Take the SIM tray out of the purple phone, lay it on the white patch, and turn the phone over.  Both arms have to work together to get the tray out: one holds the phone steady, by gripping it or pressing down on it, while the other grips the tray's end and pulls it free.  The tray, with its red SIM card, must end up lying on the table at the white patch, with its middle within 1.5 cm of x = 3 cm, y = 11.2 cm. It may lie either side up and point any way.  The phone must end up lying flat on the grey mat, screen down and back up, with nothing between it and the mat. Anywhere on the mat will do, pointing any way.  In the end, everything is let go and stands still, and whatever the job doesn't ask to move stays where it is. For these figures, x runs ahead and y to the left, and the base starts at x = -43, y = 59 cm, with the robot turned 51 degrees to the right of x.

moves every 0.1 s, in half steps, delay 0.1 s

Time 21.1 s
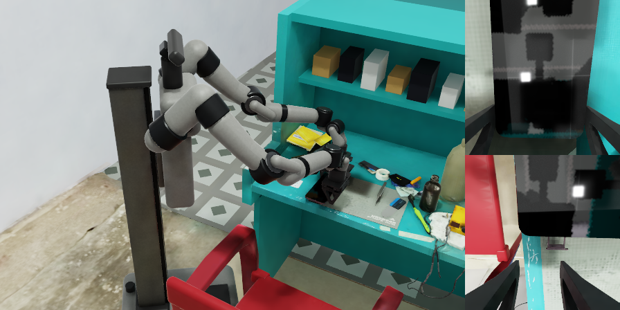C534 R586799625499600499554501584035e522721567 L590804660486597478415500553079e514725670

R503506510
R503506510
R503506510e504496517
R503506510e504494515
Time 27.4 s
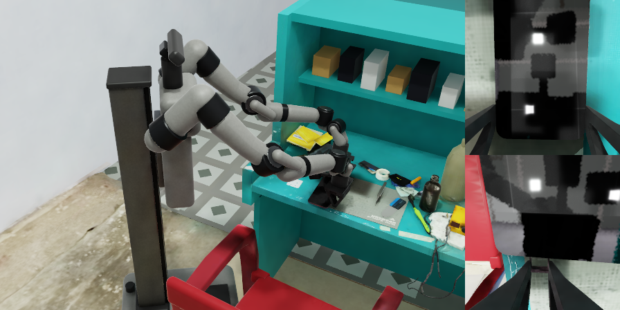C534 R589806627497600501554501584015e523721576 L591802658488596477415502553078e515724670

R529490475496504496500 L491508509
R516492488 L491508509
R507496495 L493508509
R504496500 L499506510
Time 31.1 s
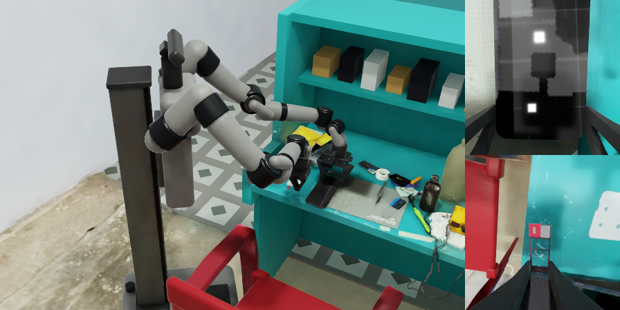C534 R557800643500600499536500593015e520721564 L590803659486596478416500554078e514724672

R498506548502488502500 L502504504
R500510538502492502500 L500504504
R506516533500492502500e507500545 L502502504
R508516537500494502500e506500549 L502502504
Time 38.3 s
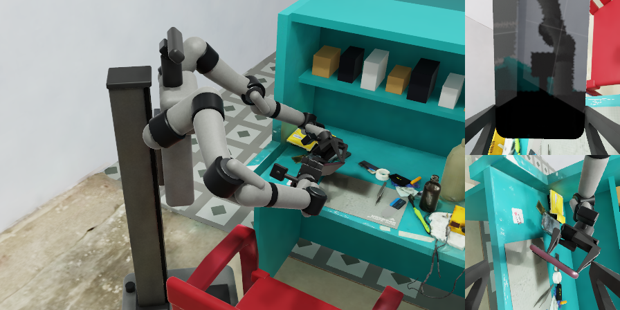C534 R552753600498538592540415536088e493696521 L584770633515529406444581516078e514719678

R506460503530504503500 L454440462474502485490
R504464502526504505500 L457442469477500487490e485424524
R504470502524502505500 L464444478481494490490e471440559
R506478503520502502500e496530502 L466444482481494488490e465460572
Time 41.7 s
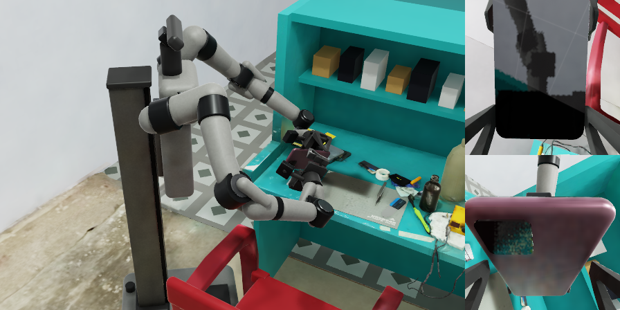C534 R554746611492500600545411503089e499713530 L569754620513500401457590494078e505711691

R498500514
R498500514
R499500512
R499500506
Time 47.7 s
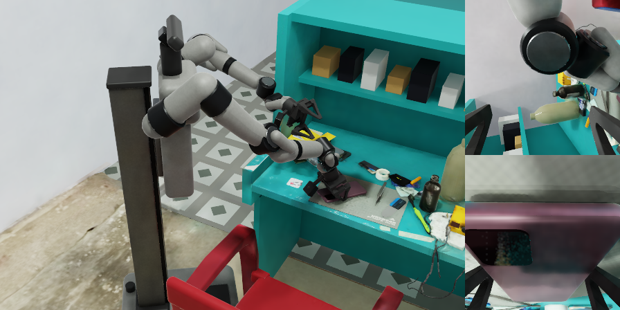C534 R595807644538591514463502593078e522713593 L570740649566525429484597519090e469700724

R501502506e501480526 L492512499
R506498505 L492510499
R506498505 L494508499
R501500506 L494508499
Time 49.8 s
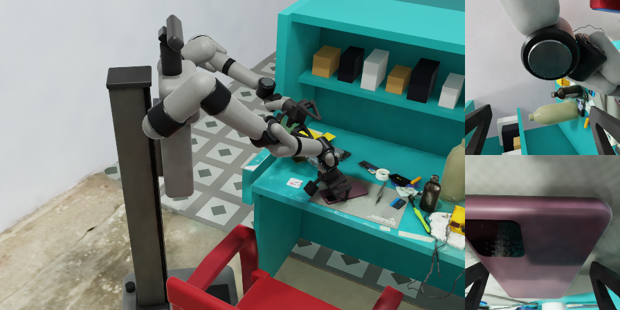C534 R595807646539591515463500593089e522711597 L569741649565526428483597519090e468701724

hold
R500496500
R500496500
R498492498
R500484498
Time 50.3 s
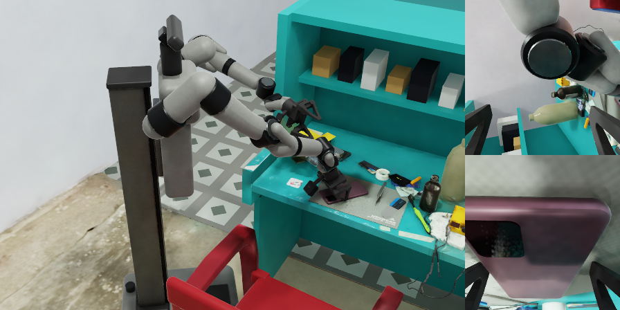C534 R595807646538591516463499593089e522710596 L569741649565526428483597519090e468701724

R504478498e505480493
R506470499e505478489
R507456489
R504448478
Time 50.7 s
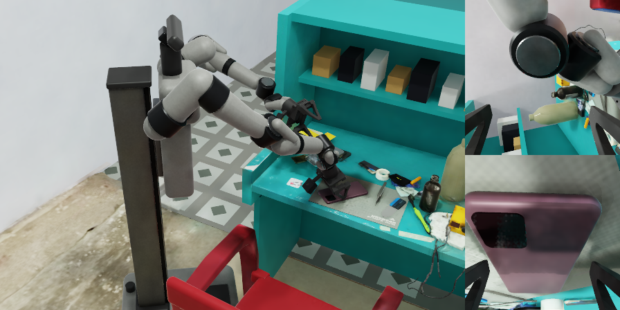C534 R593803646537591516463499593089e523707592 L569741649565526428483597520090e468701724

R501436452
R493428435
R491414420
R490406414
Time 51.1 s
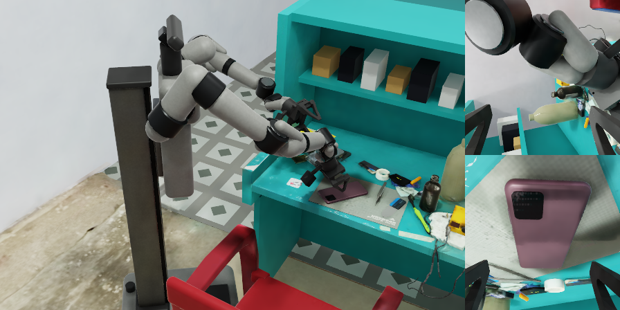C534 R590791640537591517462498593089e524701576 L569741649565526428483597519090e468701724

R499440441
R507478473
hold
hold
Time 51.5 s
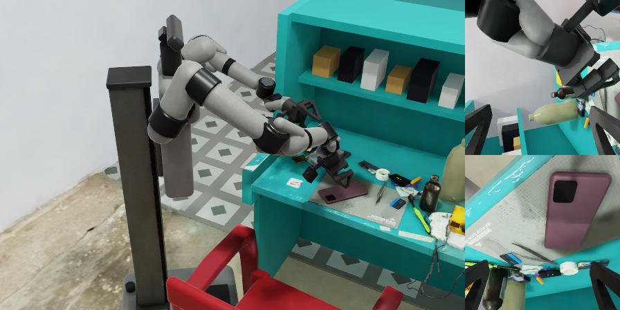C534 R590780630539591516464500593089e523693564 L569741649565526428483597520090e468701724

hold
hold
hold
hold
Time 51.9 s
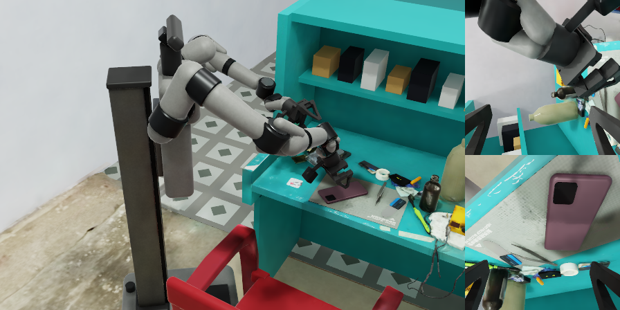C534 R590781630539591515464500593089e523693564 L569741649565526428483597520090e468701724

hold
hold
hold
hold
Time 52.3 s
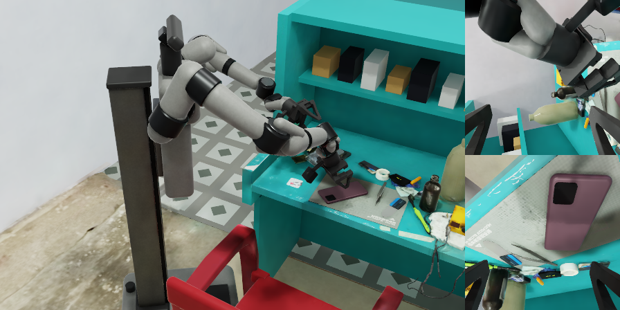C534 R590781630539591515464500593089e523693564 L569741649565526428483597520090e468701724

hold
hold
hold
hold
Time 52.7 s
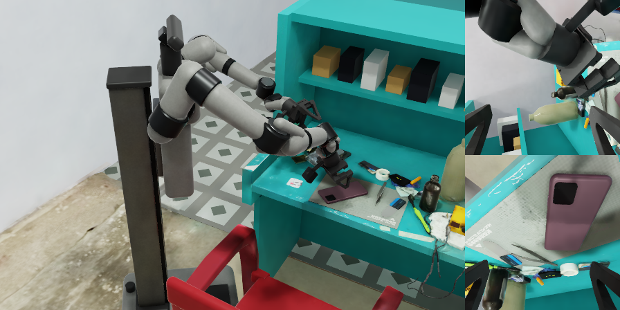C534 R590781630539591515464500593089e523693564 L569741649565526428483597520090e468701724

hold
hold
hold
hold
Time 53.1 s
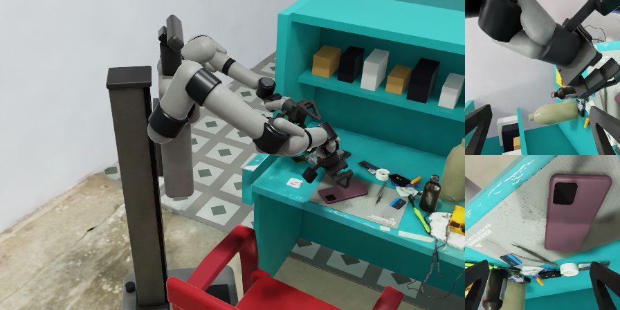C534 R590781630539591515464500593089e523693564 L569741649565526428483597520090e468701724

done
